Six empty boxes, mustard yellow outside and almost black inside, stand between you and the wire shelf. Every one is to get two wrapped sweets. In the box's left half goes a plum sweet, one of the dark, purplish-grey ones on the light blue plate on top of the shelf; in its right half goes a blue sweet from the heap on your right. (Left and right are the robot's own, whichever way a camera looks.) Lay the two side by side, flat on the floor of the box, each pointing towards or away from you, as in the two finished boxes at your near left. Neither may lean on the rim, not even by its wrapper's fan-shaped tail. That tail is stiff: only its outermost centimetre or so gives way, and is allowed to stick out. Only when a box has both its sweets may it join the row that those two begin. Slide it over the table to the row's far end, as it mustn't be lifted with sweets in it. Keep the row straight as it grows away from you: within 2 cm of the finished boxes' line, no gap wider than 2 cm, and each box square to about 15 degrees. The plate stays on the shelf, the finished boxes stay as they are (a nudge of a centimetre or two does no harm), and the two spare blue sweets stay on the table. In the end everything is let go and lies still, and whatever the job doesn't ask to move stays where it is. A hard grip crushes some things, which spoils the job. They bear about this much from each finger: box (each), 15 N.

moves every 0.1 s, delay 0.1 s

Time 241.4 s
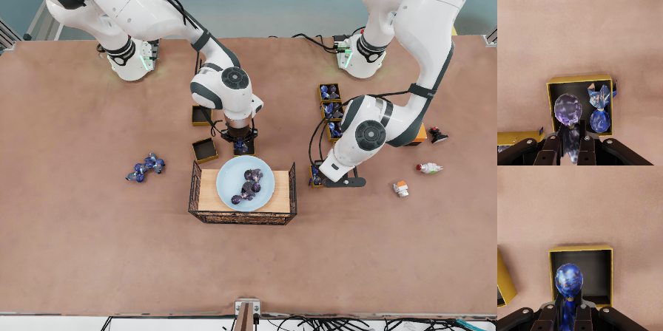C570 R489718350500600495600501503016e402591407 L570719324500599511400500499018e609581404

R504504500
R502502499
hold
hold
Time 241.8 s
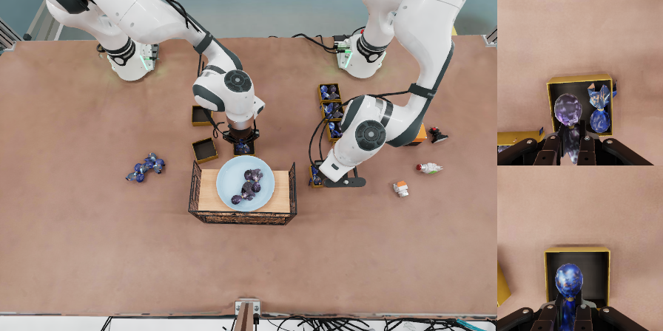C570 R491720350499600497600501505016e403592406 L570719324500599511400500499018e609581404

R498498500
R499498501
R499499501
R499499502
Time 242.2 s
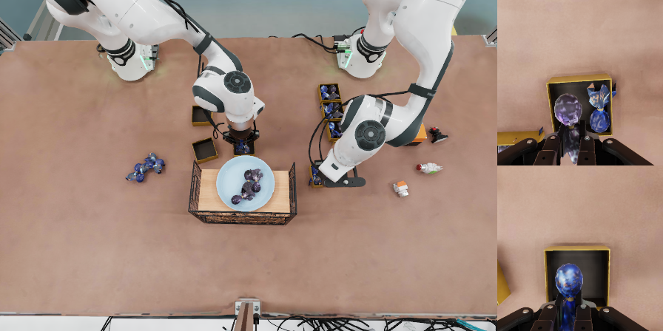C570 R491719350500600497600500505016e403592405 L570719324500599511400500499018e609581404

R499499501
R499499501
R498499501
R498499501
R498506502 L500507498
R497513504501500500490 L499514497
R497518504 L499520497
R497523502 L500524497
R498524500 L502524498
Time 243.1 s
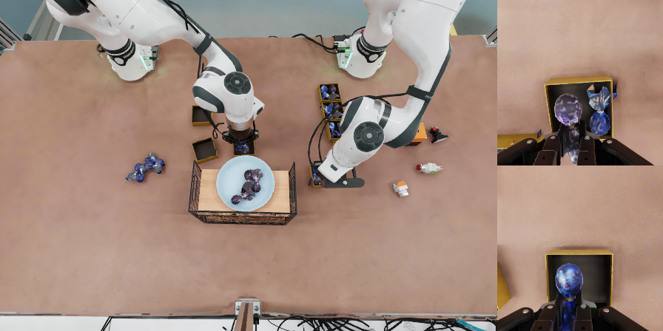C570 R490721351499600498600501505016e403593405 L570721324500599511400500499018e609582403

R497524498 L504522497
R496523496 L506520497
R494522496 L508518497
R496517496 L507513497
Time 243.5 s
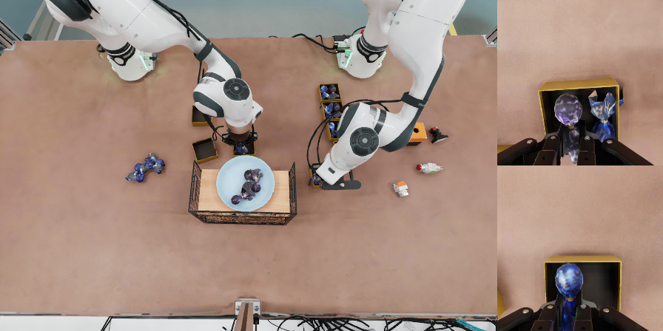C570 R489727352499600500600501505016e404595403 L570728324500599511400500499018e608585400

R498511496 L505508497
R500507496 L504504497
R501504496 L503501497
R501504496 L503501497
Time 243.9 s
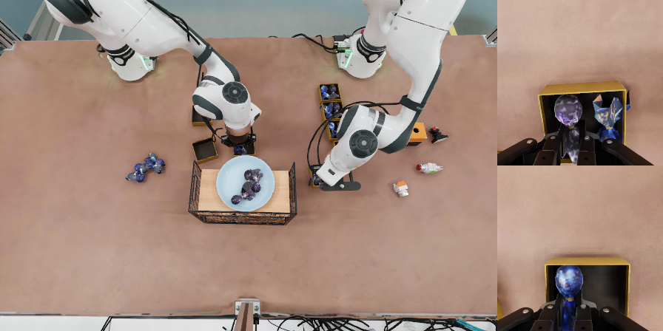C570 R488730352499600500600501505016e404596403 L571730324500599512400500498018e607586399

R500504496 L503501497
R500504497 L503501497
R500504499 L502501498
R500503500499501500514 L501501498500501500514
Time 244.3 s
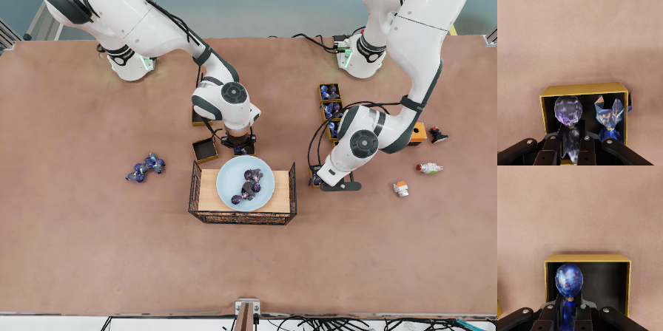C570 R488730351500600498600500506016e404596402 L571730324500599511400500498018e607586399

R501501501500501500508 L501501499500501500507
R501500501500501500508 L500501499500501500507
hold
hold
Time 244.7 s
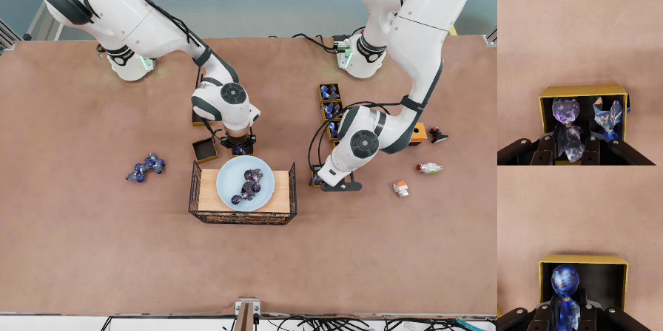C570 R488731351500600498600500506024e404597402 L572730324500599511400501498026e608586399

hold
hold
hold
hold
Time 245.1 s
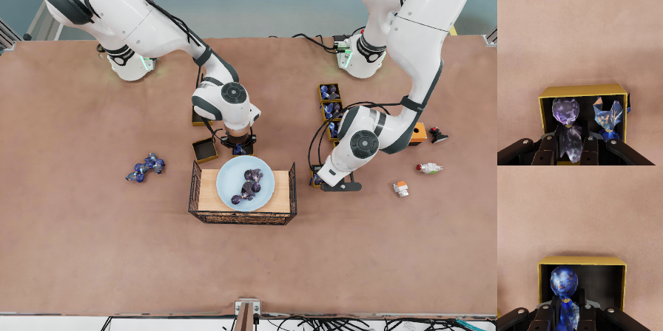C570 R488731351500600498600500505023e404596402 L572730324500599511400501499024e608586399

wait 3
R500493500 L500498499501496500500
R500488500 L500496498500493501500
R500479499 L504495499501492501500
R499472500 L508495500501492501500
R498466496 L514495503501493501500
R497463492 L519495505501493501500
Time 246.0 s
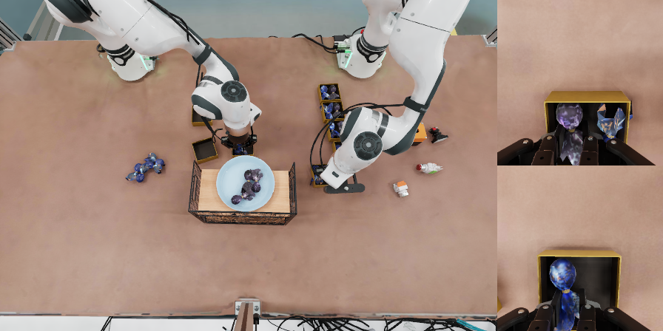C570 R489728349501600497600499505023e404595403 L574730322500599510400501496024e609586398

R497464490 L527495508501494501500
R497467490503500501500 L533495511501496501500
R497477495504499500500 L536494514501499501500
R498486501504499500500 L536493515500501501500
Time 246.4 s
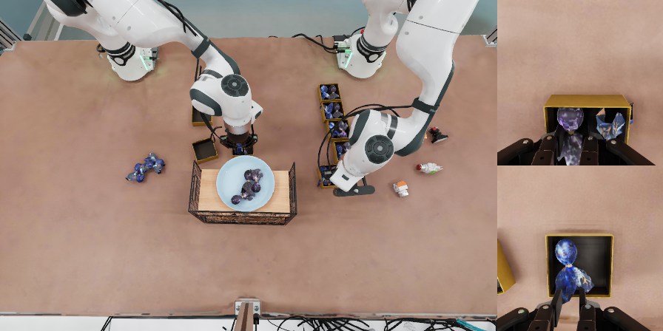C570 R489719344499600494600501504023e402593405 L582731320500599511400501492024e611586398

R498492506505498499500 L532491516500502501500
R498495508505498499500 L528490516500502501500
R498495508505498499500 L521491516500502501500
R497495508505498499500 L517491515
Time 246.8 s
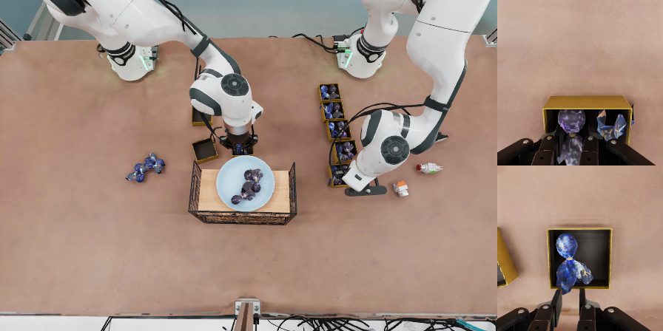C570 R489717343499600494600501503023e402593405 L591731321500599512400501495024e614585398

R497495507504498500500 L510491514
R497495504 L505491513
R498496503 L503491512
R500498502 L502491512
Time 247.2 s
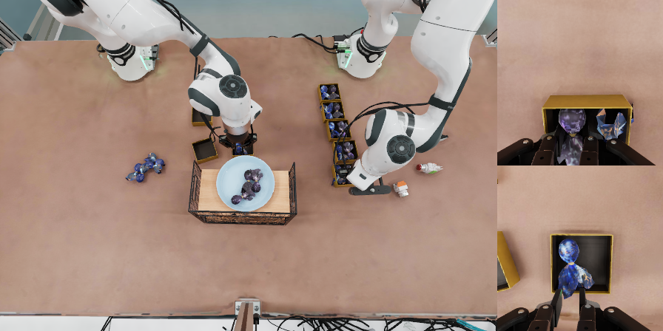C570 R488716345500600498600500505023e401592404 L594731322500599512400501496024e616584398

L502491512
L502491512
L501486511
L501482509
